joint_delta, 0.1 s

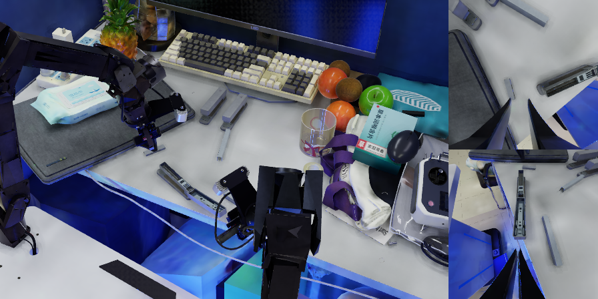R joints 27 87 32 4 -35 -36, 250 -68 42, 19 73 -65, 96 -27 -1, 0. L joints -17 96 63 -40 4 24, 339 195 52, 23 -16 -96, -64 -76 -3, 26. Camera -461 -510 1024, 61 39 -69, 54 -84 0

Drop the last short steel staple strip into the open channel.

R500500500500500501500 L504514522481495425501
